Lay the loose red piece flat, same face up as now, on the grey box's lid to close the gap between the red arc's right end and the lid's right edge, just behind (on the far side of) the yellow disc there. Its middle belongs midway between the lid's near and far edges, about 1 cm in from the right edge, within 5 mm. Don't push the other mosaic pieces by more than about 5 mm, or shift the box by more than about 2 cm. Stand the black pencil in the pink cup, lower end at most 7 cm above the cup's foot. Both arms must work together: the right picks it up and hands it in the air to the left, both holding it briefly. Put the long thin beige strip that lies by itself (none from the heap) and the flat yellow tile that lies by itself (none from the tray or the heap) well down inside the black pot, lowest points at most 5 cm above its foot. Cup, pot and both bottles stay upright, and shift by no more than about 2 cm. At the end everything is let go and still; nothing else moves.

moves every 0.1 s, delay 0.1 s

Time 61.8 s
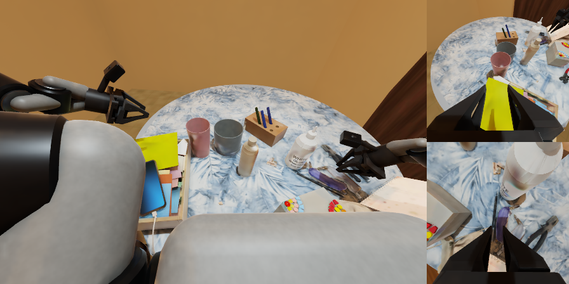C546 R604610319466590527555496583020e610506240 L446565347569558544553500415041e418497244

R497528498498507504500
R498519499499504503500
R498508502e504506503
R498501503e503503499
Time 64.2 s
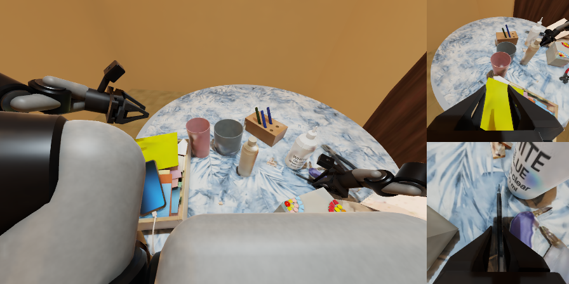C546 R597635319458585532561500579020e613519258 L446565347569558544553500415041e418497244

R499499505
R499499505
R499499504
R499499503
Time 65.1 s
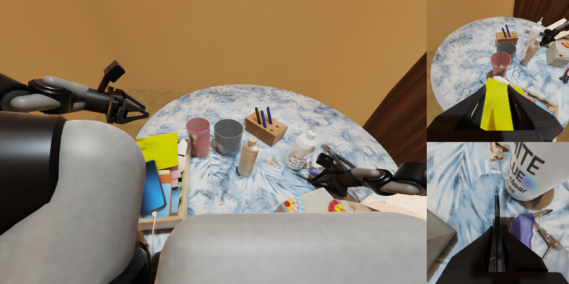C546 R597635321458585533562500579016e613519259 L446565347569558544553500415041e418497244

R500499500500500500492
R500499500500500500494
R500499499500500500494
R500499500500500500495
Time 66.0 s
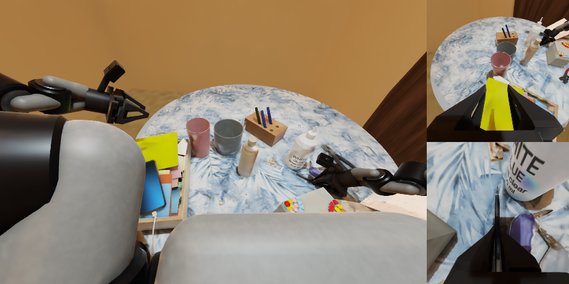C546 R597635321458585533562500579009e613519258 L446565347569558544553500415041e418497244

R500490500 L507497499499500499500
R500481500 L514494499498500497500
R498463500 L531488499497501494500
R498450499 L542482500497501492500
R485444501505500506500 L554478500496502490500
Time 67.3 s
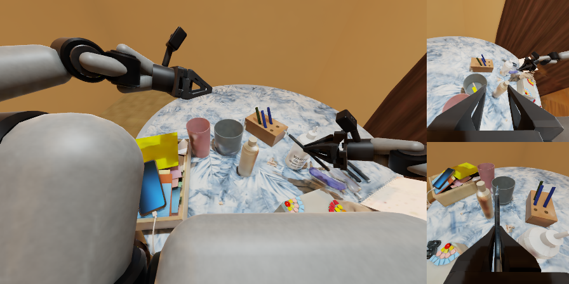C546 R568585326427546550557502582009e611507234 L498547346587537531544467416041e410517258

R468451527511496517500 L561474496495503487500e512530543
R469455528510496517500 L554478502497502492500
R471459528510496516500 L551482504499502493500
R476468523508496513500 L542498504498501496500
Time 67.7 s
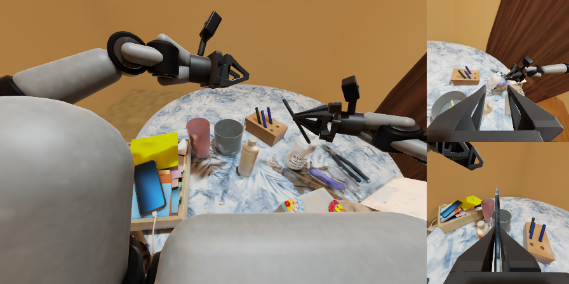C546 R556563339417518553554500584009e611507241 L521539346593526527536457417041e414531274

R481475519506497510500 L534504506
R488484512503498507500 L522502507
R491489508502498505500 L515502504e510499511
R496496504 L506502503e504495504
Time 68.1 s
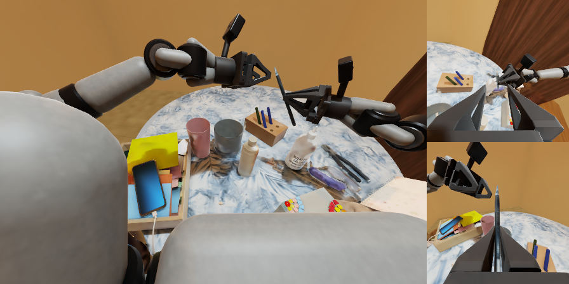C546 R549553346414502551551500586009e612509249 L534540347594524525533454418041e420539285

R498500501 L501500504
L499498504
L499498503
L499498503
L500498503
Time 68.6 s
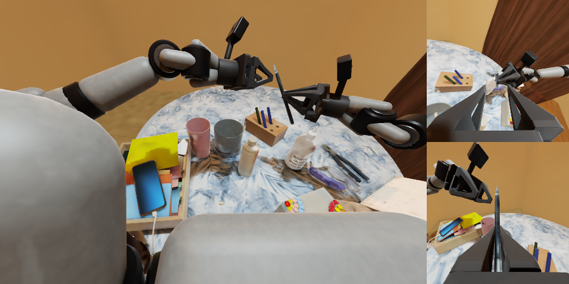C546 R549553346414501551551500586009e612509250 L534541347594525525534454418041e421538286

L500498502
L499498502
L499499501
hold
L507501503
L514502505
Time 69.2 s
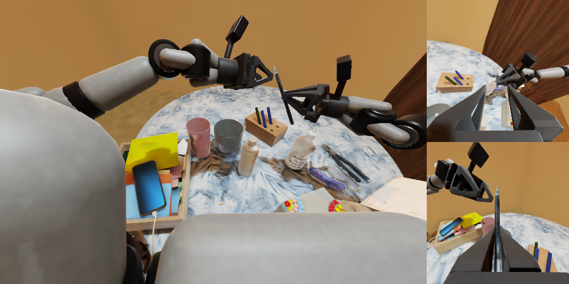C546 R549553346414501550550500586009e612509250 L535541348594524526534455418041e422538286

L522504504
L526505504
L522503503
L516501502
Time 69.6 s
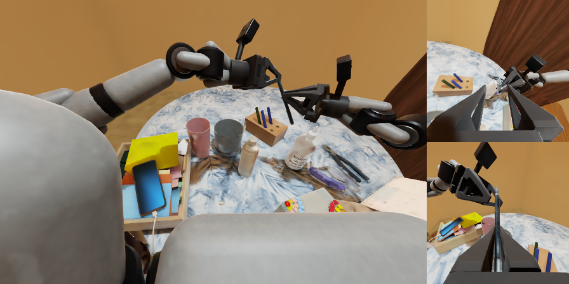C546 R549553346414501550550500586009e612509250 L542543351593525526535455418041e427540292

L508499501e505494504
L503500500e501493501
L501499498500501500494
L499500499499501500494
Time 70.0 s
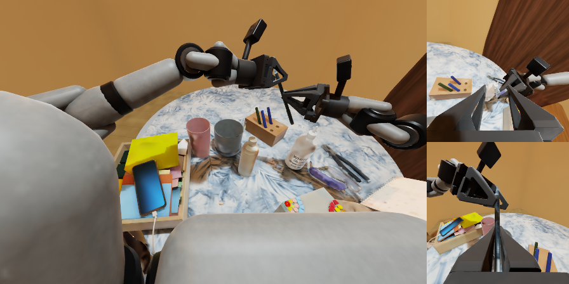C546 R549553346414501550550500586009e612509250 L546543351593524526535455418040e430540294

L499501499499501500488
L499501499500501500488
L500500499500501500488
L500500499500500500488
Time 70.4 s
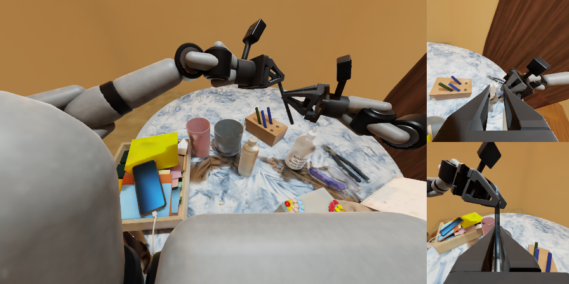C546 R549553346414501550550500586009e612509250 L545543351593524526535455418022e429540294

L501499499500500500488
L500500499500500500491
L500501500500500501494
L500500500500500501495
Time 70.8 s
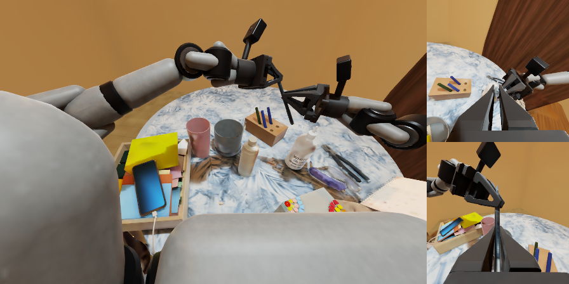C546 R549553346414501550550500586009e612509250 L545542351594524525534455417008e429540294

L500500500500500500495
L500500500500500500495
L500500500499500500504
hold
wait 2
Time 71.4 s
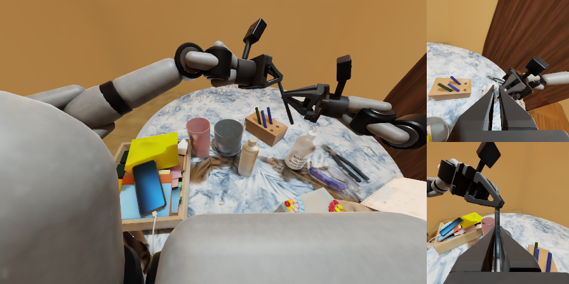C546 R549553346414501550550500586009e612509250 L545542351594524525534455417008e429540294

R500500500500500499521
R500500500500500499521
R500500500500500500514
hold
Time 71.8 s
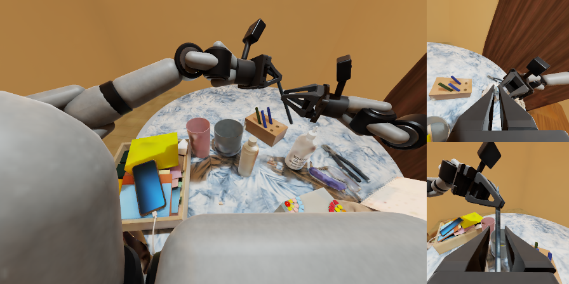C546 R549553346414501550550500586028e612509250 L545543351594524526534455418008e429540294

hold
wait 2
R507500496
R515500492
R528499485 L492499502502500502500
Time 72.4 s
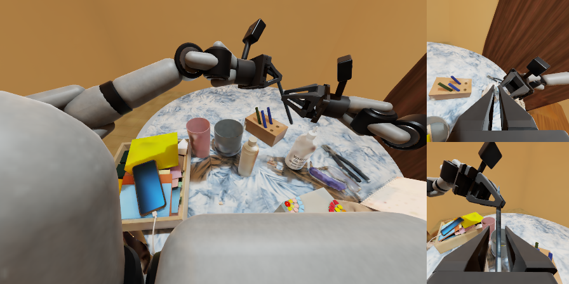C546 R549553346413501549549500587029e612509249 L545543351594524526534455418008e429539293

R537500480 L483499504503500504500
R539501481 L465498509505501508500
R536499483 L452494513508502511500
R525500487 L441494518510501513500
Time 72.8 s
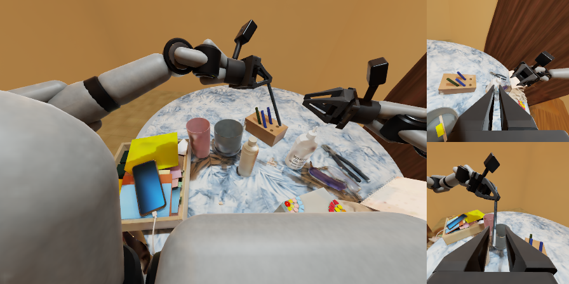C546 R562552338413501549549499587029e612508240 L537543353592530524536459416008e425536290

R518501492 L437496518510501514500
R508501496 L433498520510500515500
R503501498 L434497519510501515500
R502501499 L435496518509501514500
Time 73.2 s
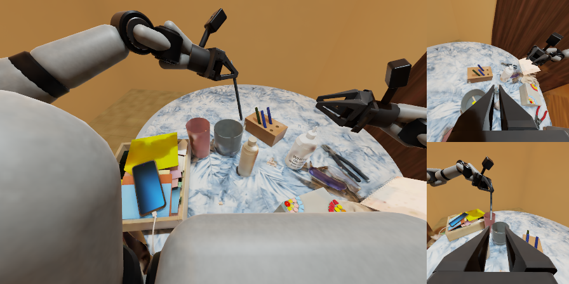C546 R567552335413501549549499587029e611507236 L513542359586544526538478410008e418526279

L435496518509500514500
L444506515509500513500
L454513513508501512500
L472530508504501506500
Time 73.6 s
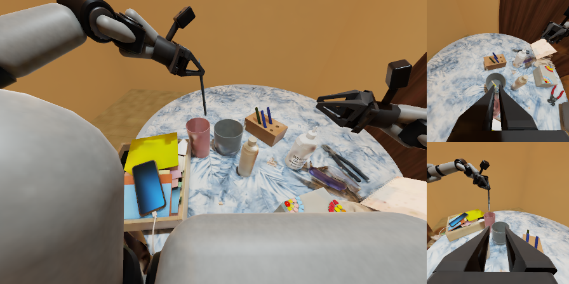C546 R568552335413501550550499587029e611507236 L490543364577556530539496408008e414521271

L482542506
L492554502
L496561500
L500560500
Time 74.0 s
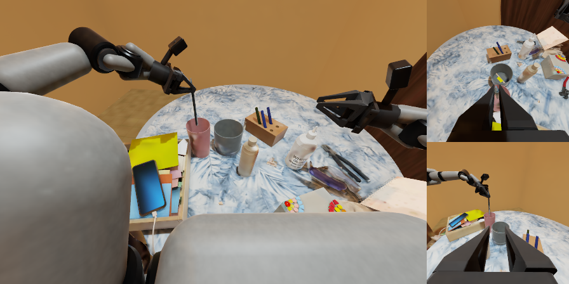C546 R568552335413501550550500587029e611507236 L483560366576557531539499408008e413525270

L500558500
L500549501
L501541501
L498533503
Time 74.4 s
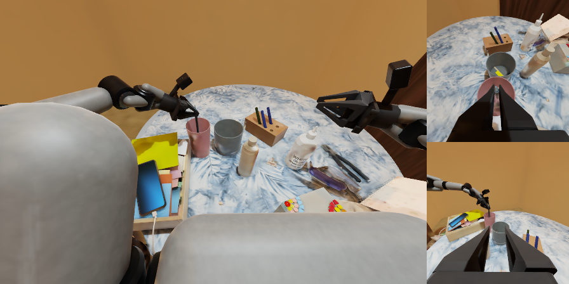C546 R568552335413501550550500587029e611507236 L484582365576558530538498407008e412534271

L500529502
L499522502
L499516502
L499507503
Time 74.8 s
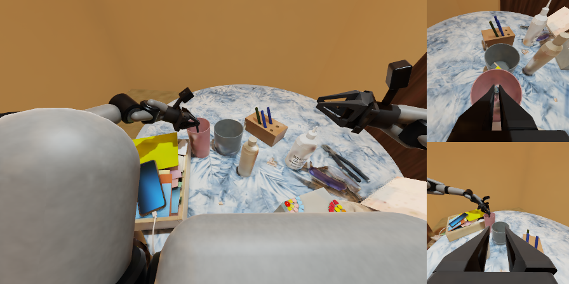C546 R568552335413501550550500587029e611507236 L484593365576558530538498407008e412540272

L499502503
L499501503
L499501503
hold
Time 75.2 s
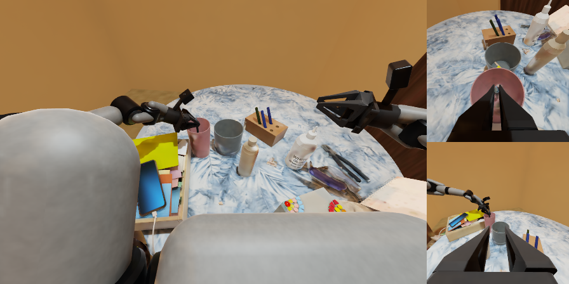C546 R568552335413501550550500587029e611507236 L483594366576558530538499407008e412541272

hold
hold
hold
L500499500500500500522
L500499500500500500522
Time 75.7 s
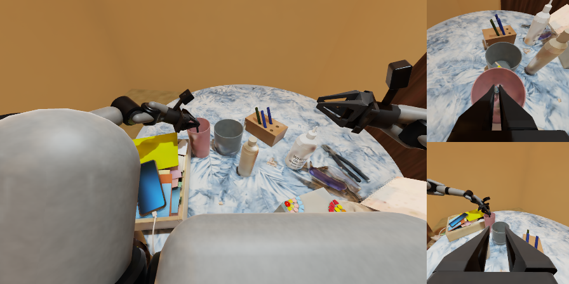C546 R568552335413501550550500587029e611507236 L483594366576558531538500408011e412541272

L500499500500500500515
hold
hold
hold
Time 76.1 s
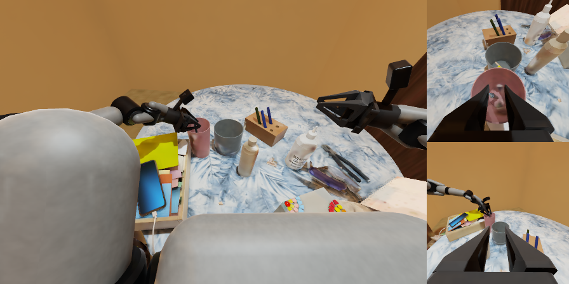C546 R568552335413501550550500587029e611507236 L483594366576558531538500408029e412541272

hold
L498491499
L497482499
L492472496
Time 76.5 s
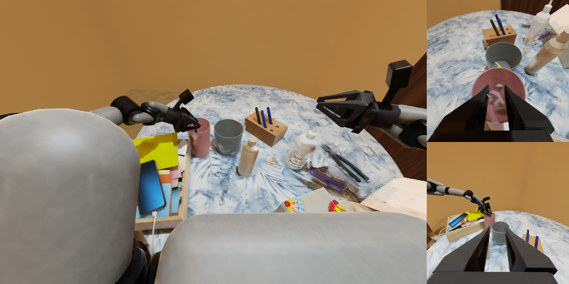C546 R568552335413501550550500587029e611507236 L483593366575558531538500408029e412540271

L490465493
L476465489
L467468485
L465473484
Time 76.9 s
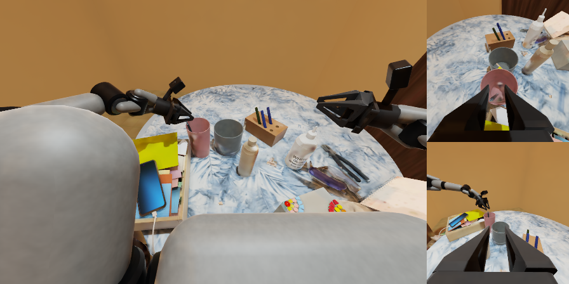C546 R568552335413501550550500587029e611507236 L476582364575558532539500408029e411531267

L470475485
L481480489
L488486492
L497491495
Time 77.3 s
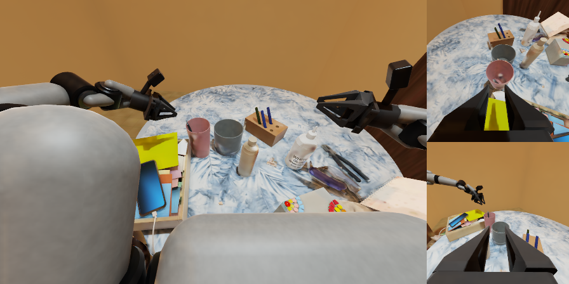C546 R568552335413501550550500587029e611507236 L464574360574558533540500408029e410521259

L500495497
L502496498
L502496498
L503496498
L503496497
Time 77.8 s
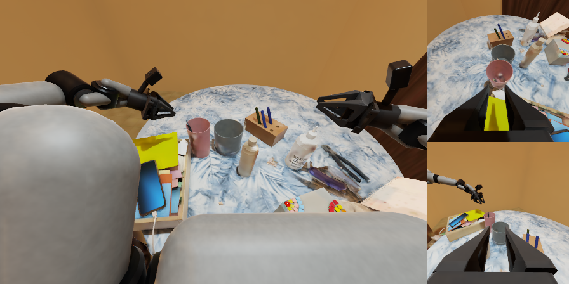C546 R568552335413501550550500587029e611507236 L463573359575558532540500408029e410520258

L501496499
L501497499
L501498499
hold
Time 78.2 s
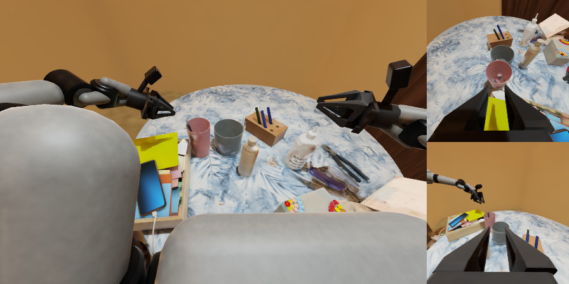C546 R568552335413501550550500587029e611507236 L464573359575558532539500408029e410519258

hold
hold
hold
hold
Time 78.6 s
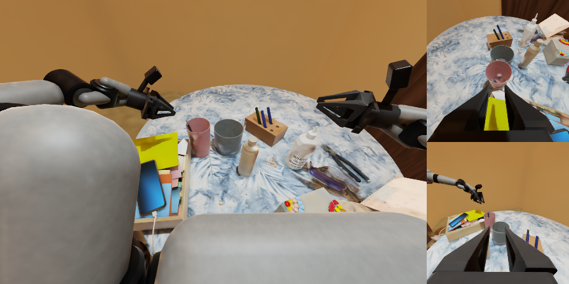C546 R568552335413501550550500587029e611507236 L464573359575558532539500408029e410519258

hold
hold
hold
hold
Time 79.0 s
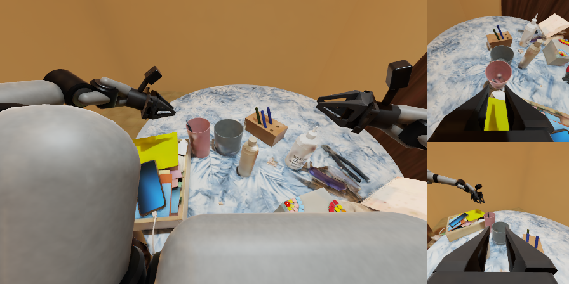C546 R568552335413501550550500587029e611507236 L464573359575558532539500408029e410519258

hold
hold
hold
hold
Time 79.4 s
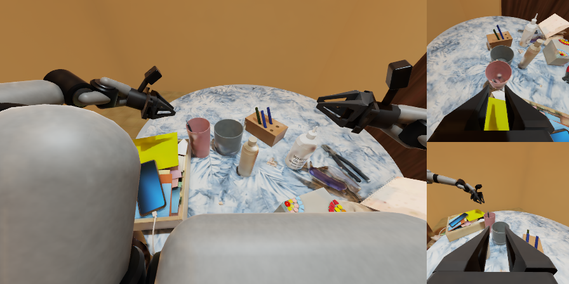C546 R568552335413501550550500587029e611507236 L464573359575558532539500408029e410519258

done
